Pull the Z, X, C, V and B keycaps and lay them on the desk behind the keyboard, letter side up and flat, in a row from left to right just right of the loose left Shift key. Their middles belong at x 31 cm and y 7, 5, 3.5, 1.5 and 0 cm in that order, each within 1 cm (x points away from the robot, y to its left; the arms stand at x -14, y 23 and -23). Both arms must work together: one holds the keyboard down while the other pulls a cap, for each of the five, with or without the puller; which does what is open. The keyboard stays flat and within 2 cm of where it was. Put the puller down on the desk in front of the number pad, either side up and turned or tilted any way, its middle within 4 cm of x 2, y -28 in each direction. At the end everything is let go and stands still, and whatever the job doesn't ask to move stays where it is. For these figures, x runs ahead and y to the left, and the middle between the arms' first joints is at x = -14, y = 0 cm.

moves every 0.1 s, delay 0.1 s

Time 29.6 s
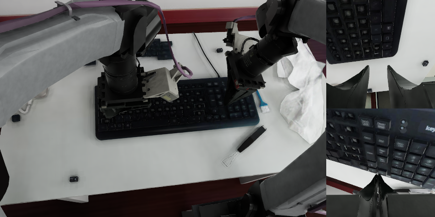C565 R548623315466594494593534512000 L479618303504599490514489402027

hold
R500505500 L503506501501500500500
R500510500 L507512501502500499500
R500514499 L511518501
R500517498 L512521501501499500500
R500519490 L509517500501498499500
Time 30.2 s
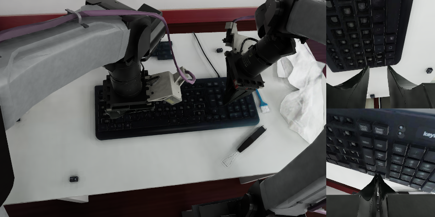C565 R548625317466594495593534512000 L482623305506600493511492401027

R501520483 L505511498
R501520480 L502503499
R502519481 L502500500
R502514485
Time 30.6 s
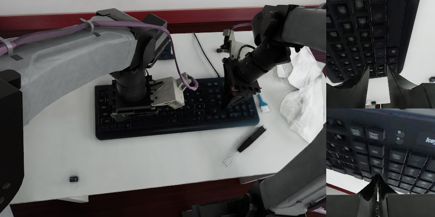C565 R548629315466594495593534512000 L483627305506600493511493401027

R502514485
R502514485496500499500
R502514485496500499500
R502514485496500499500
